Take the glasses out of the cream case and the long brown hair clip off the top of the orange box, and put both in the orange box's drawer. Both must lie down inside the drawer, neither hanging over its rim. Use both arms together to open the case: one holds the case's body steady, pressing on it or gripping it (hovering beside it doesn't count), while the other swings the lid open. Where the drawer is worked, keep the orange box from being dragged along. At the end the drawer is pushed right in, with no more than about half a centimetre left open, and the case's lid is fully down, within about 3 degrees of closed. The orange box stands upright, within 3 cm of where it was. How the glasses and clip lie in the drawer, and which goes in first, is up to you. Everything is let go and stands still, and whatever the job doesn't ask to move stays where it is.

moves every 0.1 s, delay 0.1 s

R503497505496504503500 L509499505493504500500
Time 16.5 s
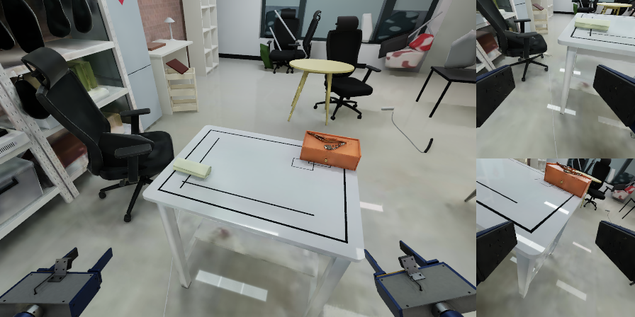C537 R598640337501538592596472510087e610624198 L401643337502540592600499499087e396625198 E500537

R506494510493509505500 L516494512488507499500
R507490514493511506500 L519490516487509499500
R508491514492511507500 L519491515486510500500
R508491513492510507500 L519490516486510500500
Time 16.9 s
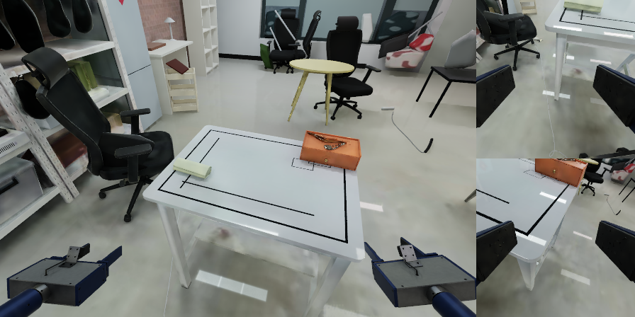C537 R601638342510550586598482499087e600631212 L409644341513559580599497486087e383629217 E500537

R507491513492510506500 L519490516486509499500
R507491513492510506500e467512559 L519490516487509499500
R507491513493511506500e468506560 L518490516487509500500
R507491514493511507500 L519490516486509499500
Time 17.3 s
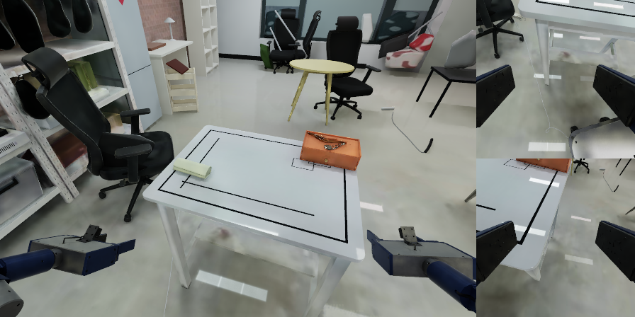C537 R604636346517560578599489487087e590637232 L417643345522573564597492475087e374629245 E500537

R507491514492510507500 L520490516486509499500
R506492512492509506500 L518490515488508499500
R505493510494508505500 L515491513490506499500
R504494508495506504500 L513492511492505499500
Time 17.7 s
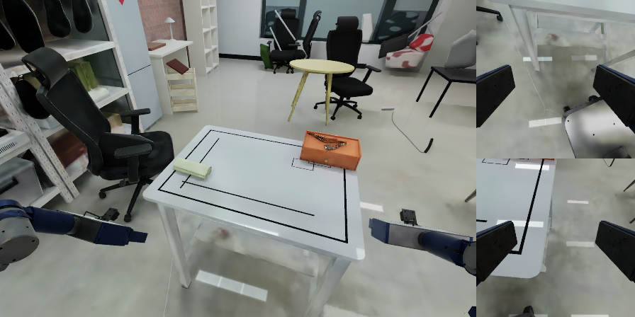C537 R607632352522571567596497472087e582635256 L425641350530586542592485465087e372621272 E500537

R502497505497503502500 L508493507496503499500
R503498504498503501500 L506494506497502499500
R503498504498503501500 L507495506496503499500
R502497504498503502500 L507494506497503499500
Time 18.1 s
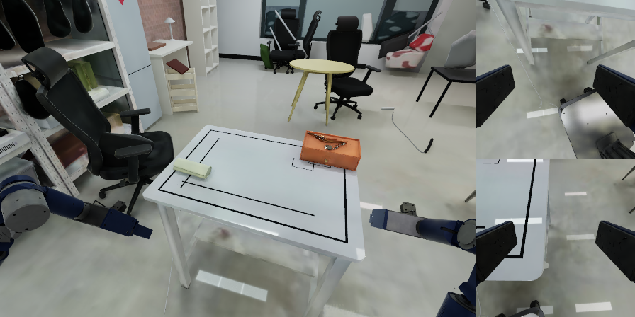C537 R607631353523574563594499467087e580632265 L428640352532589533591481462087e373617280 E500537

R502498503498503502500 L506495505498502499500
R503498503498502501500 L505496505498501499500
R503498502498502501500 L506495505498501499500
R502498502498502501500 L506495505498502500500
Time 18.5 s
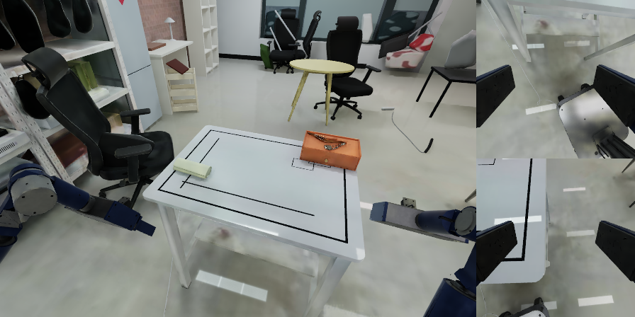C537 R608631355523577560593500464087e580630270 L429640354533590528590479461087e375615285 E500537

R502499503498502501500 L505496505498502500500
R502499502e505499504 L503496504
Re506500500 L502496502
L501496502
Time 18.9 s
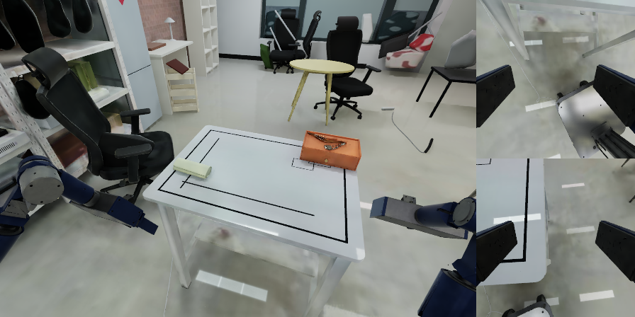C537 R608630355524578558592501462087e580629273 L430640354533591525589478460087e376613288 E500537

L501497502
L501497502
L501497502
L501498501
hold
B505501501
B510501501
B514502501
B518502501
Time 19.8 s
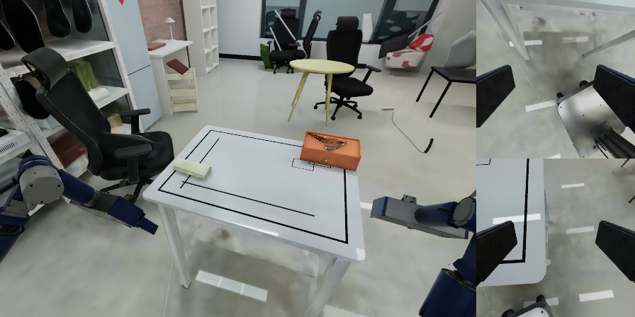C537 R609630356524578558592500462087e580629274 L431640355534591525589478460087e376613289 E500537

B519502501
B519502501
B519503501
B519503501
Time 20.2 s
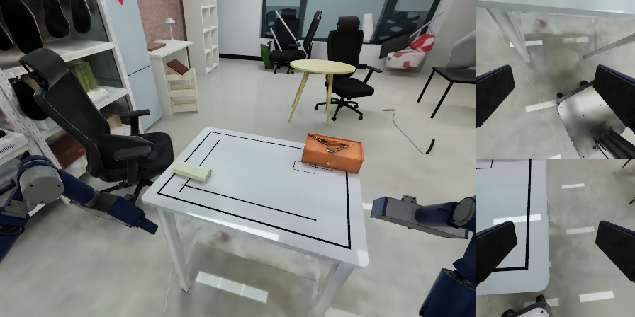C537 R611635354523578558592500462087e583633272 L433644353534591525589478460087e379617286 E500537

B519503501
B519503501
B519502501
B519502501
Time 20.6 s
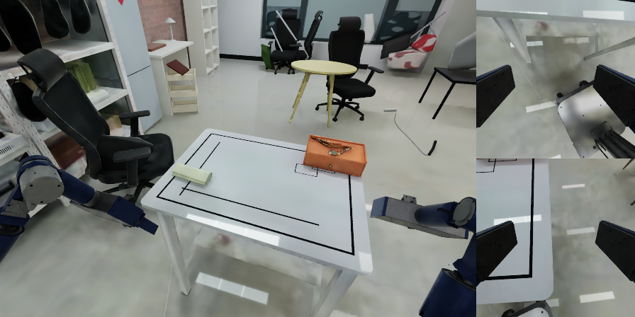C537 R608632353524578558592501461087e580630271 L430641353534591525589478459087e376614287 E500537

B519502501
B519503501
B519503501
B519503501
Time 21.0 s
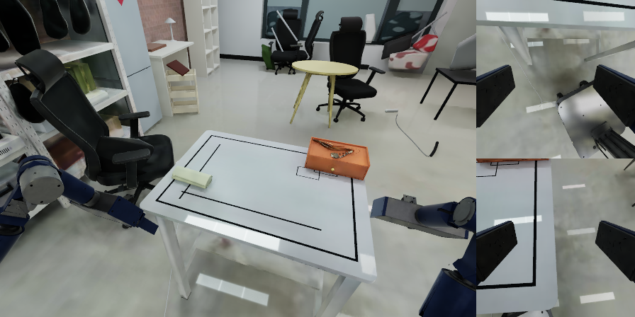C538 R608634350524578558592500462087e579633267 L430643349534591525589478460087e375617282 E500537

B519503501
B519502501
B519502501
B519502501
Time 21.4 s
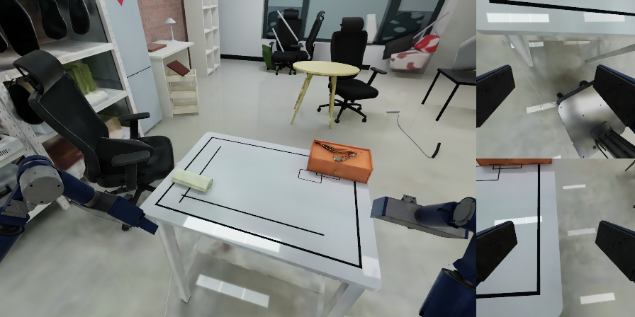C537 R609632354524578558592500462087e581631272 L432641354534591525589478460087e377615287 E500537

B519503501
B519503501
B519503501
B519503501
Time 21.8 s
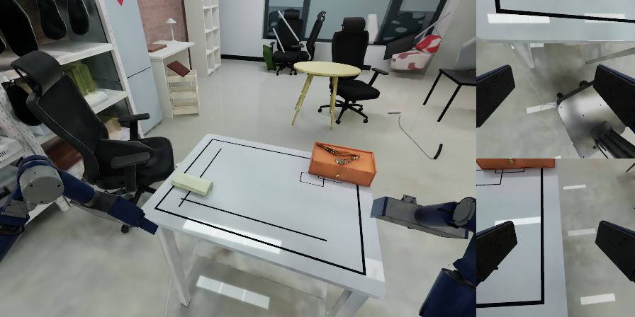C537 R607631355523578558593501463087e580630272 L429641352533591525589478461087e375614285 E500537

B519502501
B519502501
B519502501
B519503501
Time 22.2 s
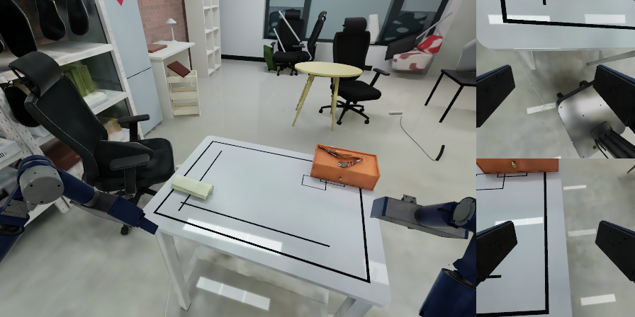C537 R612631351524578558592500461087e584630268 L435641351534591525589478459087e380614284 E500537

B519503501
B519503501
B519502501
B519502501
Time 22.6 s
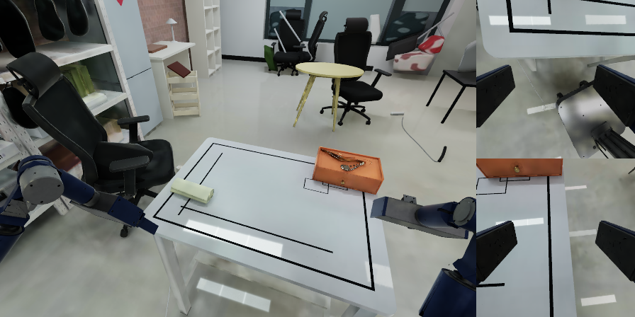C536 R611627357523578558593500463087e584626275 L433636355533591525589478461087e379610288 E500537

B519502501
B519503501
B519503501
B519503501
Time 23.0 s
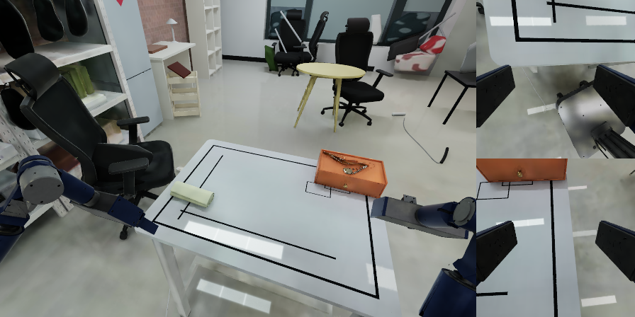C538 R609632353524578558592500461087e580631270 L431641352534591525589478459087e376615286 E500537

B519503501
B519502501
B519502501
B519502501
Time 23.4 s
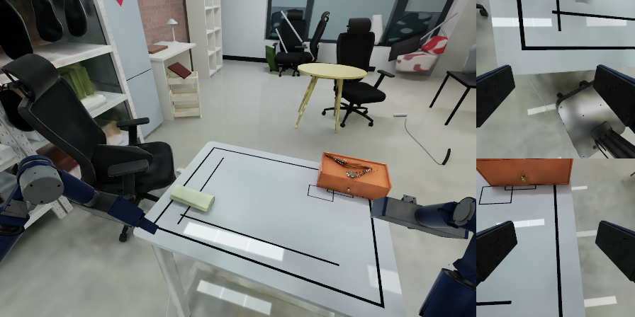C537 R609632354524578558592500461087e581631272 L432642354534591525589478460087e377615287 E500537

B519503501
B519503500
B519503501
B519502501
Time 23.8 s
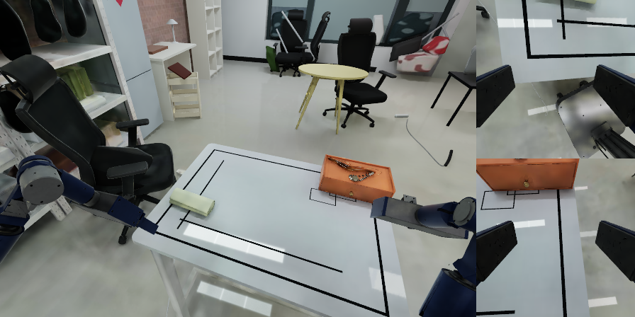C537 R608632354524578558592500462087e579631271 L430641353534591525589478460087e375615287 E500537

B519502501
B519502501
B519503501
B519503501
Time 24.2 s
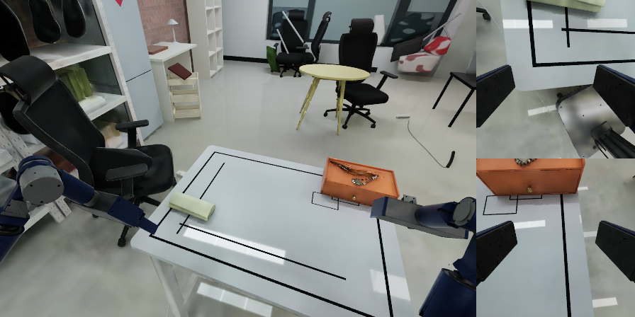C537 R609632353524578558592500461087e580630270 L431641352534591525589478459087e376614286 E500537

B519503501
B519503501
B519502501
B519502501
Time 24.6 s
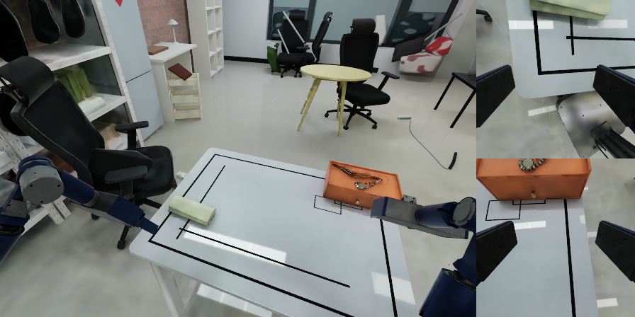C538 R610632351523578558592500462087e582631268 L432642350534591525589478460087e378615283 E500537

B519502501
B519503501
B519503501
B519503501
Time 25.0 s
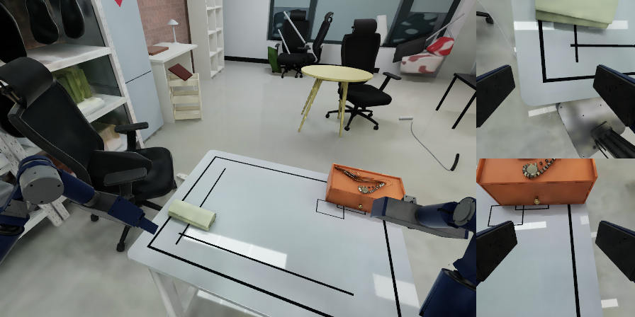C537 R608633352523578558592500462087e580632269 L430642351534591525589478460087e375616284 E500537

B519502501
B519502501
B519502501
B519503501
